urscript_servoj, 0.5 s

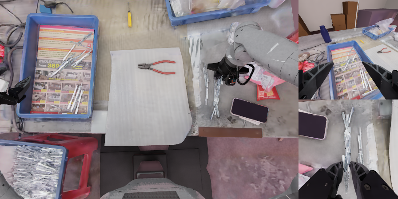R joints -12 -44 -28 -73 -30 -47 40, 406 -292 44, -14 2 -99, 15 99 0, 17. L joints 106 -70 -139 -113 9 37 -75, 361 410 247, 77 -30 -57, -36 -93 -1, 79. Camera 147 1 866, 21 0 -98, -2 -100 0
servoj([-0.2130, -0.7748, -0.4847, -1.2684, -0.5231, -0.8170, 0.7013]) # right
rq_move(199) # right
servoj([1.8511, -1.2177, -2.4203, -1.9711, 0.1551, 0.6526, -1.3169]) # left
rq_move(0) # left

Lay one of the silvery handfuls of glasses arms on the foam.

servoj([-0.2059, -0.8098, -0.4780, -1.3196, -0.3698, -0.6942, 0.8233]) # right
rq_move(255) # right
